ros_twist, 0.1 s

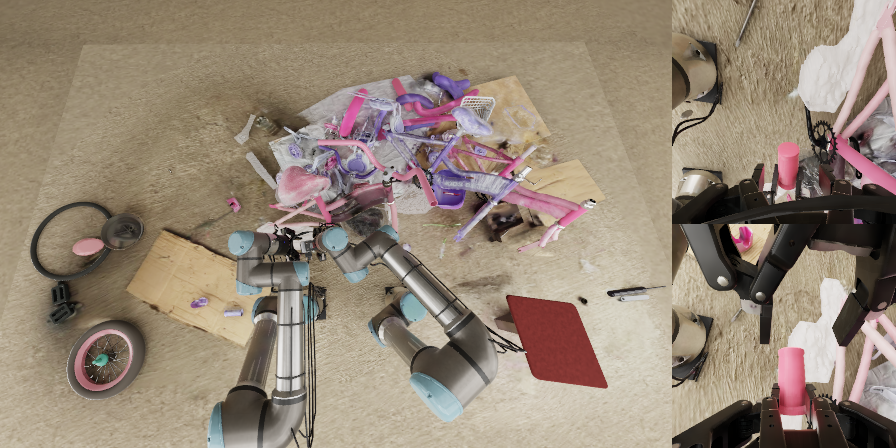R 261 174 233, 9 26 -96, 97 18 14, 28. L 252 234 277, 9 -49 -87, 98 18 0, 60. Camera 94 113 1248, 25 -3 -97, -3 -100 2

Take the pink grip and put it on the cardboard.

right_twist: {linear: {x: 0.000, y: 0.000, z: 0.000}, angular: {x: 0.00, y: 0.00, z: 0.00}}
right_gripper: {position: 0.000}
left_twist: {linear: {x: 0.021, y: -0.099, z: -0.170}, angular: {x: 0.00, y: 0.00, z: 0.00}}
left_gripper: {position: 0.060}
